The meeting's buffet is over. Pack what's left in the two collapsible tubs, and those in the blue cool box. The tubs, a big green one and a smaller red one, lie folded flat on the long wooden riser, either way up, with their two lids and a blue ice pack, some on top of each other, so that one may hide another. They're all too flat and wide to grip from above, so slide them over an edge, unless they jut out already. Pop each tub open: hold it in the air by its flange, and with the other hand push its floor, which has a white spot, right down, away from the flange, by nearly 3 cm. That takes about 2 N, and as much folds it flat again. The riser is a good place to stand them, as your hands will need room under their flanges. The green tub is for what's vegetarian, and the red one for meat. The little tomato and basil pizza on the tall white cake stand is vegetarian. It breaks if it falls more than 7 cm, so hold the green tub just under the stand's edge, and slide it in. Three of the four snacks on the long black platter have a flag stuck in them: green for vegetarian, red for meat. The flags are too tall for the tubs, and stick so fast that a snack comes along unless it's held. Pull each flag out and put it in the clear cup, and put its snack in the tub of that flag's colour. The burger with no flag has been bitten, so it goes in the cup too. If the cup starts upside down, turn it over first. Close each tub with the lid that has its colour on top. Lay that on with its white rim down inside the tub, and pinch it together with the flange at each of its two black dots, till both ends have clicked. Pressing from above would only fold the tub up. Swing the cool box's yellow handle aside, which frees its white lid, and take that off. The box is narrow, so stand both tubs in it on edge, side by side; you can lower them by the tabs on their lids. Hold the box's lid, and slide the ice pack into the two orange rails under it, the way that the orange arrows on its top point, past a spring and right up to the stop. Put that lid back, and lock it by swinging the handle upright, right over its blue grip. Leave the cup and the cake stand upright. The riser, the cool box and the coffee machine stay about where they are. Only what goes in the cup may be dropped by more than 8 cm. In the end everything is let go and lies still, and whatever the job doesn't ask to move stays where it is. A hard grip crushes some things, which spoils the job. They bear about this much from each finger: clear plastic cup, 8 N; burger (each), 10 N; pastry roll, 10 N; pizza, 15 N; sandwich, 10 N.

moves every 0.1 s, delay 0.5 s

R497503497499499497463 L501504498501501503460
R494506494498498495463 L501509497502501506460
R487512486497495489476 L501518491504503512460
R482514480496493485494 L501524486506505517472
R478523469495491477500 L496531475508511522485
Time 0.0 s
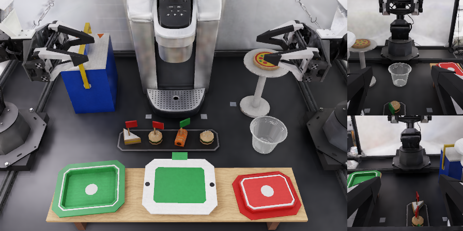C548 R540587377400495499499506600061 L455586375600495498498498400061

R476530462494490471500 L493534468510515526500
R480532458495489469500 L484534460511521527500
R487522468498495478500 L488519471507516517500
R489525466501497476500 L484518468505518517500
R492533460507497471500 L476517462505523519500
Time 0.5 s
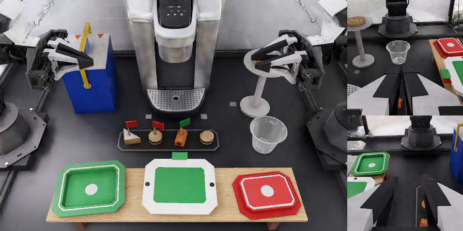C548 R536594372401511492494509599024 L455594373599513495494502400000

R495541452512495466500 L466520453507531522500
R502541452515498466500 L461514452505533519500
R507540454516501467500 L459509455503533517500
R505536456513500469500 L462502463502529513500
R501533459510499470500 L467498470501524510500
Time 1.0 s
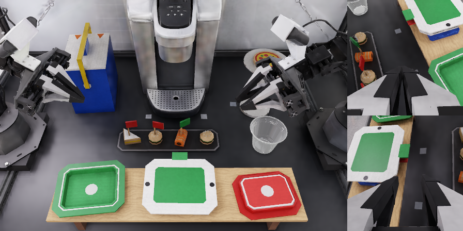C548 R530610356417552480490521597024 L448609359584547475467509406000

R495525468505500476500 L477495479499517506500
R493518472502500481500 L485495485499512504500
R488508481499500490500 L493494491499507501500
R484502489498500496500 L498494494499504500500
R487496495 L500494496
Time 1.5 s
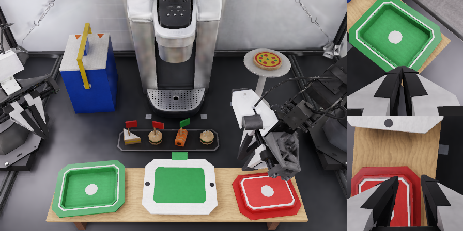C548 R533630335457590494493504600024 L432616342550569448427502432000

R491492499 L501493496
R493490501 L502494496
R494490501 L502493496
R495490501 L501496498
R495490501 L500497498
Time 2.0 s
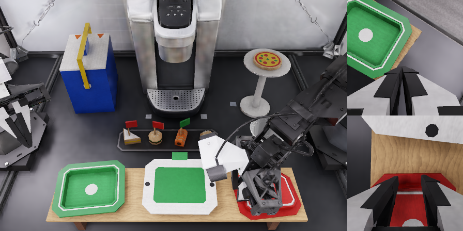C548 R531639326480598497492501600024 L426616338539572442418498442000

R496491501
R497492501
R498493500
R499496500
R499498500
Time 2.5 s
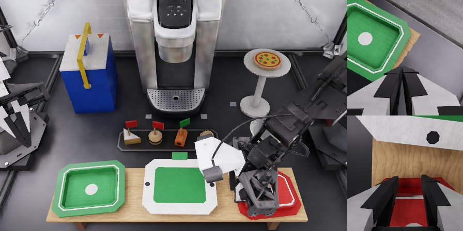C548 R530639326480598497492501600024 L427615337539571441418498443000

hold
hold
hold
R501506502
R503511504
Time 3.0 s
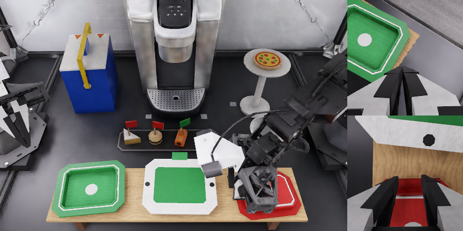C548 R529637326479598496493502600024 L427615337538571441417498444000

R504515504
R505518504
R505515503
R505512503
R510511504502501497500
R515511504502501497500
R519509503
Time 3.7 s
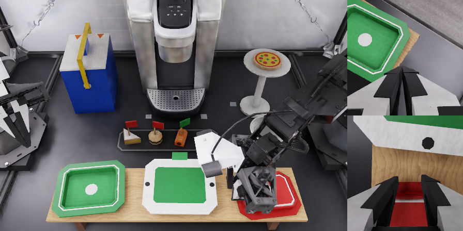C548 R528638326477597495493503600024 L427615337539571441418498443000

R521506502
R523505501
R523505501
R522506501
R521506501
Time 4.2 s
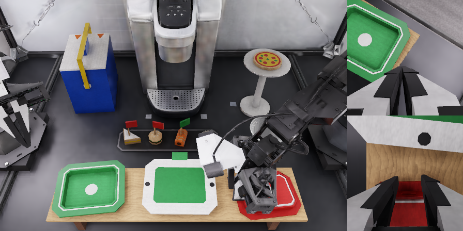C548 R529640327477597496494503600024 L427615337539571441418498443000

R516507502
R511507501
R506500501
R504492500
R507487500505496502500
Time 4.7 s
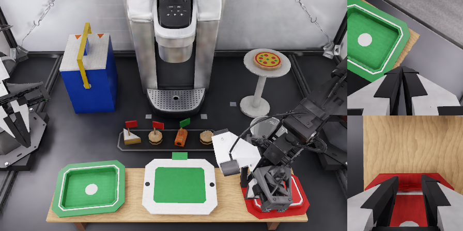C548 R536640328477597496494503600024 L427615337539571441418498443000

R509484499508492506500
R518484499514484512500
R526485501519479516500
R533488503525473520500
R536490505529470523500
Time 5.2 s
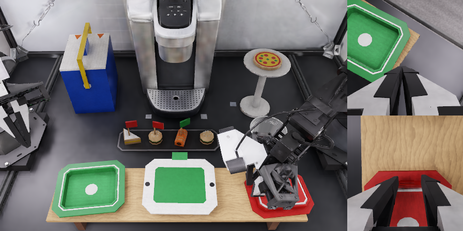C548 R539639329478597497494502600024 L427615337539571441418498443000

R536495506531469525500
R536498507532469526500
R534503508532469526500
R534507508533468527500
R534508507532468528500
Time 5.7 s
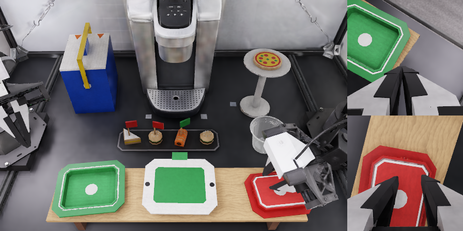C548 R546629329454588510471475592024 L427615337539571441418498443000

R534510507533469528500
R530520506530472525500
R525529507526476523500
R517535507520483517500
R511537508516487513500
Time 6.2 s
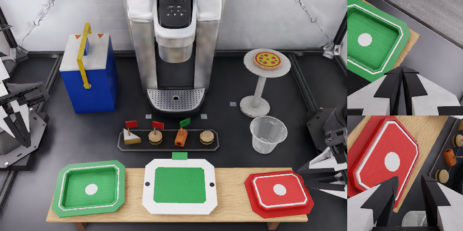C548 R561627330419557511457427553024 L427615337539571441418498443000

R500526508511493509500
R492514508508496506500
R492505508505498504500
R494502511504500503500
R496502511504500502500
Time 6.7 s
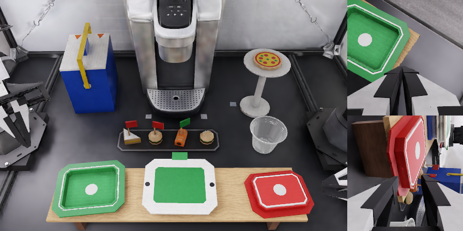C548 R573637330404528494471405513024 L427615337539571441418498443000

R497501511504500502500
R497501511504500502500
R497500511504500503500
R498500507503500502500
R499500504
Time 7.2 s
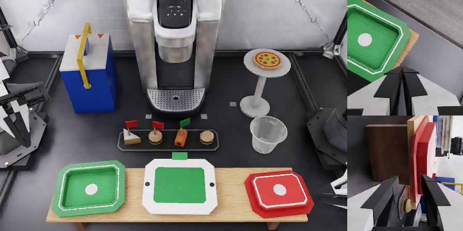C548 R573642329403524490475403507024 L427615337539571441418498443000

R499500502
hold
hold
hold
hold
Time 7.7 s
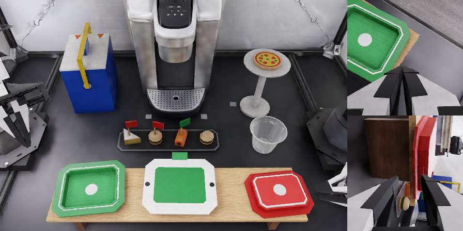C548 R572643331403523490476403504024 L427615337539571441418498443000

R496499502500500500495
R491499503501501500495
R488499503
R487499502
R489499500
R490499499
R494499498
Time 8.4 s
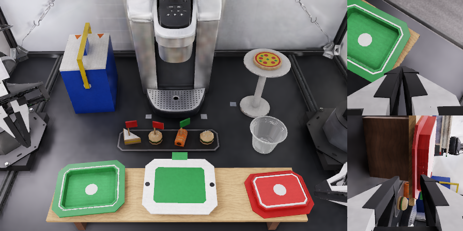C548 R571643331403522490477403503021 L427615337539571441418498443000

R498499499
R500500498
hold
R500500499500499500480 L505499501500502499500
R500500499500499500480 L511498501500504498500
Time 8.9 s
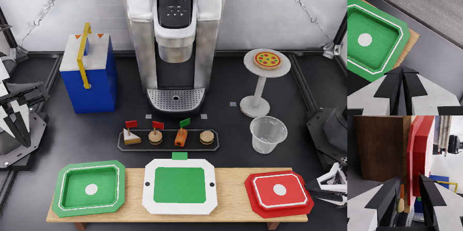C548 R566642332403522492478403502020 L427615337539571441418498443000

R500500499499500500492 L524495502499508495500
R500500500499500500495 L534493503499512493500
R500492500499500500495 L549489504498518490500
R500485500500500500495 L558486504497522489500
R498471501502500500495 L566484504496525488500
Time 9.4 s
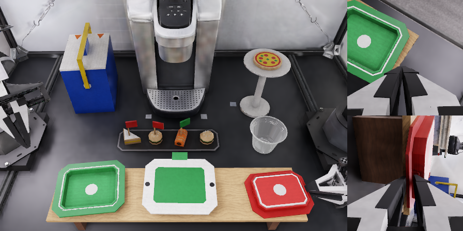C548 R566642332403522491478403502006 L427615336538571440416499446000

R496461501505500501496 L569483504496527486500
R487458503515501503496 L569482504497529485500
R478459505525502504497 L569482505497529485500
R468457506536502506497 L569480505497529485500
R462453503543501508497 L568480505497529484500
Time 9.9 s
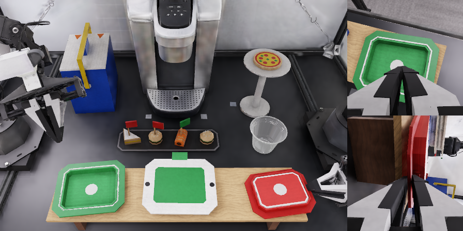C548 R566639331403522491477403501004 L446611337530565430405513472000

R457454502548501509497 L565480506497529484500
R454456502550501510497 L561479507498528484500
R453460501552500510497 L551481507498523487500
R453464500553499510497 L542481507498520488500
R453470500553499510497 L528483506499514491500
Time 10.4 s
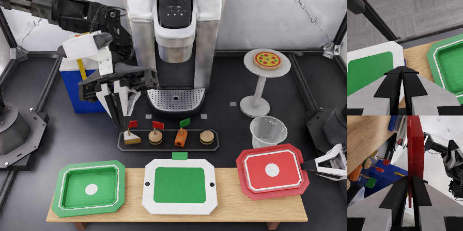C548 R559623334402520498482407469003 L474606338511559420406532511000

R452476499554499510497 L516483504499510493500
R454485499551499510497 L506484503499505495500
R457491499548499509497 L500485502499502496500
R464495498540499508497 L496485501
R470495497534499507497 L496485501
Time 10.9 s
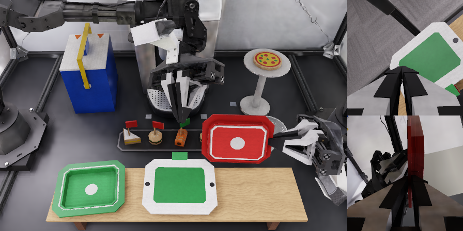C548 R541606336400502509491458410003 L501602340490556418425550543000

R478496496524499506497 L496485501
R484496495516499504497 L496485501
R490495495509499503497 L496487501
R493494495504499503497 L497488502
R495495496 L497490502
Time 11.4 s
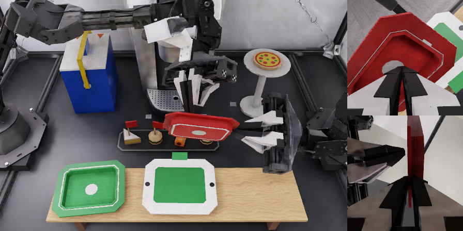C548 R523603337401485504491532406003 L506601340486557419431553549000

R495495496 L498495501
R496494496 L499498501
R496494497
R497495498
R498497499
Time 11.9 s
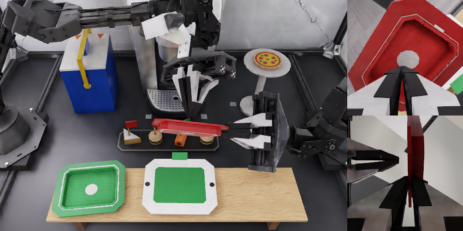C548 R518603337402480499491552415003 L505599340486556418432555549000

hold
hold
hold
hold
hold
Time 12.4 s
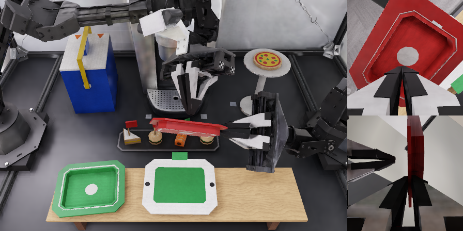C548 R517602336402479498490552415003 L505597341487556418432555549000

L500506494
L499510489
L499514483
L498516479501500500500
L497514476
L496512478
L496511480
L496512479
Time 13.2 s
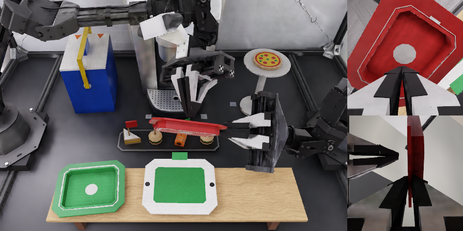C548 R517602336402478498490553416003 L505600340488556418431555548000

L496513478
L496513478
L496509484
L497506488
L497505489
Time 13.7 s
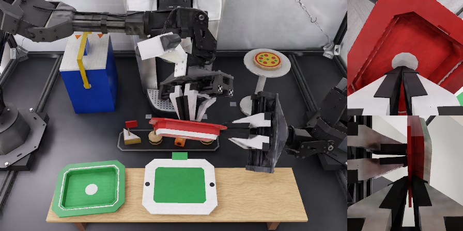C548 R517602336402478498490553416003 L505605333489557418431555547000

L497505489
L496505489
L496505489
L496505490
L497505492
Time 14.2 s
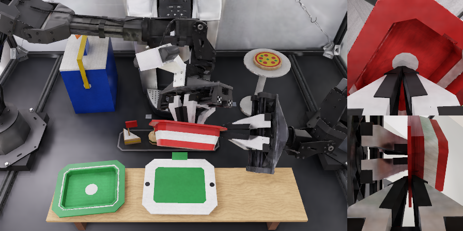C548 R517602335402479498490553416003 L504607330490557418431555547000

L498504494
L498504495
L498504495
L498503495
L498503495
L498503496
L498503496
L498503496
L498503496
L498503496
L498503496
L499500501500501501524
L499496506500501501524
L501487518500501501518
L502479531500501501516
R501501497 L505472541500500500516
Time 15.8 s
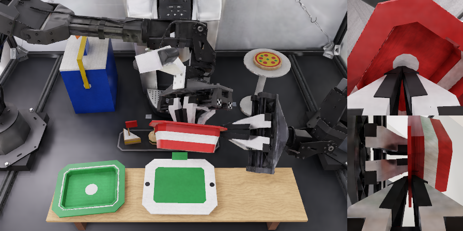C548 R517602335402479498490553416003 L504607329490557418432555547000

R502504493 L507467549500498498516
R507507489504497497497 L509469545499497497516
R512510485507496495497 L510472543499495496515
R524513479515496492497 L510475539499494495515
R535515474522495491497 L509479534498493495515
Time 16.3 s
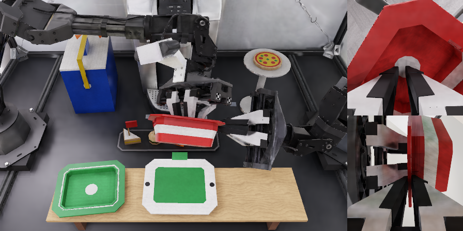C548 R516600338403477501486552416003 L503605332485557419432553550008

R549516471529496490497 L507484529499494496508
R555513482532500492497 L506487522500495496500
R560527484535501491497 L502490517502497495500
R562538484536501491497 L499492515505498493500
R556550487534501492497 L491501510512501489500
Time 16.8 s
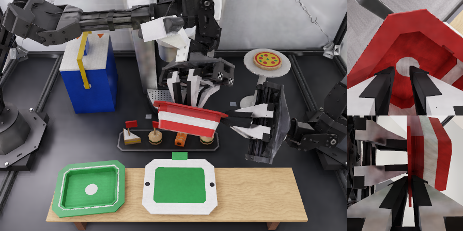C548 R518599340403477505482557420003 L503599338481557420433552553016

R550557490532501493497 L483508504517504487500
R540552493527501495497 L474518497524508484500
R534545495524501496497 L467524492528511481500
R524533497518500497497 L464533492532512479500
R517523498513499498497 L464540493534512478500
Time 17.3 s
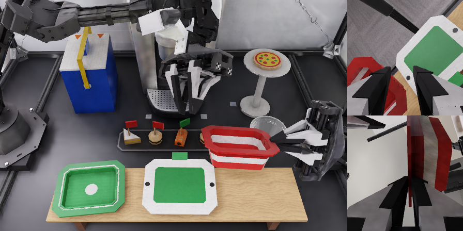C548 R543610330400491497493591459003 L503598342485560422435554554024

R510513498508499499497 L465548495534512478500
R505508499505499500497 L466554496533512478500
R503505499504498500497 L471553499530511480500
R503503499503498500497 L477548500526509482500
R503503499503498500497 L485537503520507486500
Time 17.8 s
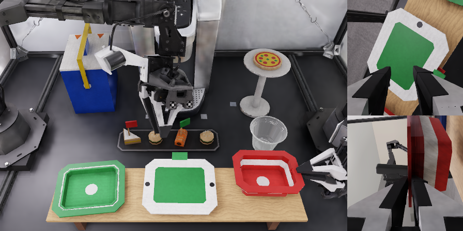C548 R558628328400499499499599488003 L491607337491585448457544579024

R503503499503498500497 L491529505516505489500
R502503499503499500497 L503520509510502493500
L512514511506500497500
L513509512503498499500
L511507512502497500500
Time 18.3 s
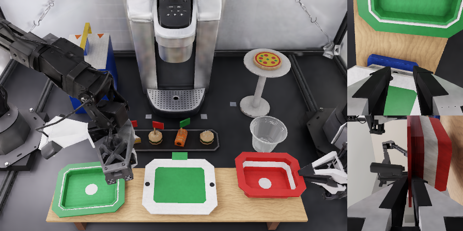C548 R559631328400500499500600493003 L475629329513599491484511598024

L510504511
L510503511
L510503510
L510503510
L508502509
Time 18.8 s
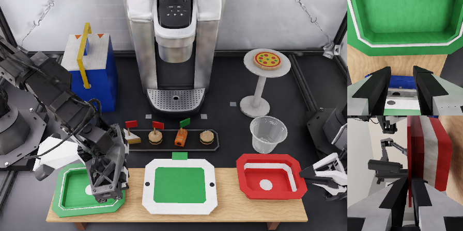C548 R560632327400500498500600495003 L472637328522598503491499600024

L505501505
L502500501
hold
hold
hold
R499504500499499500497 L501504500
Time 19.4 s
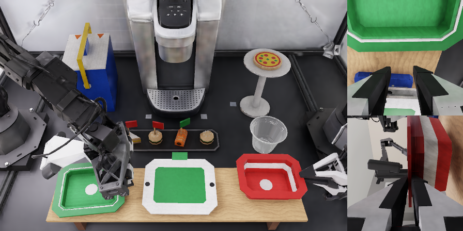C548 R560632327400500498500600496003 L474638331522597504489498599024

R499508500499498500497 L502508500
R499509500 L502511499
R500508500 L502513499500500499500
R500505501 L500512501
R500503501 L497512501
R499501501 L495509501
L495507502
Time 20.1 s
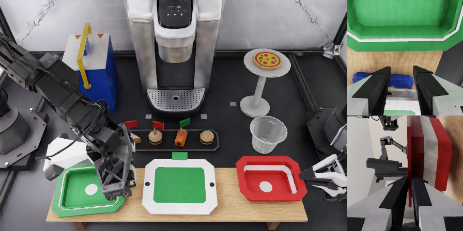C548 R560633327400500497500600495003 L475639331522597504489498599024

L491505502
L486505501
L482504500
L480501498
L478499496
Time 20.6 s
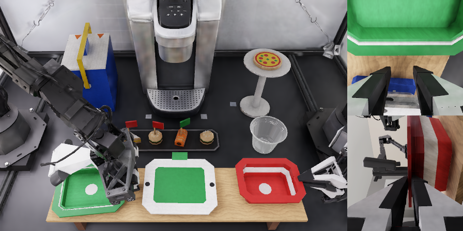C548 R560635327400500496500600495003 L477642330525597504488499599024

L479498496
L480499497
L481499498
L485500499
L490500499
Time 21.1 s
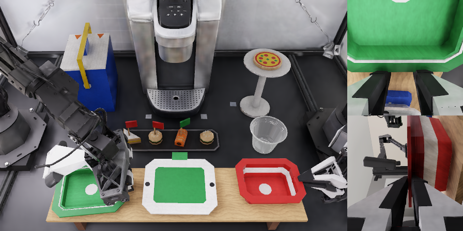C548 R560635327400500496500600495003 L473644331523597505487498599024

L494493500
L496486500
L493480498496498497500
L491477497493494494500
L481477496487488488500
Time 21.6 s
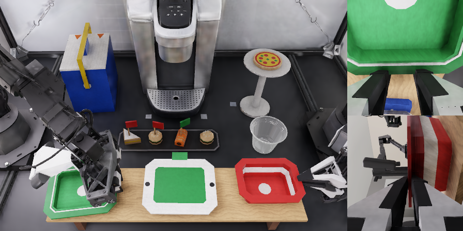C548 R560635327400500496500600495003 L467644330524597505487498599024

L470479495483484485500
L462481493478480480500
L457483493475477477500
L457490494476477476500
L469497495485488483500
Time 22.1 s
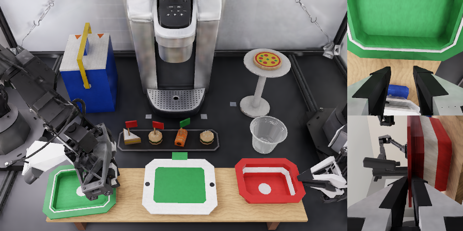C548 R560635327400500496500600495003 L466637330528596501480505598024

L471501497487489484500
L479502500491490488500
L471505497487486484500
L464508497482479480500
L457510497478475475500
